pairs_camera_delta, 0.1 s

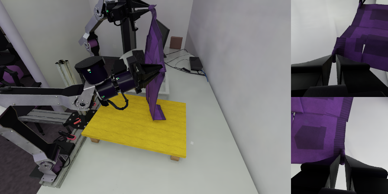R 43 -88 409, 91 -38 13, -6 -43 -90, 12. L 11 -342 506, 88 23 -42, 15 70 69, 10. Camera 679, 0 -77 -64

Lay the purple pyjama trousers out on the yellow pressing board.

R: position x=-19 y=-31 z=-32 rotation rx=-9.4 ry=+2.9 rz=-0.3 grip=-12 | L: position x=-4 y=+14 z=+26 rotation rx=-9.5 ry=-2.7 rz=+0.9 grip=-10
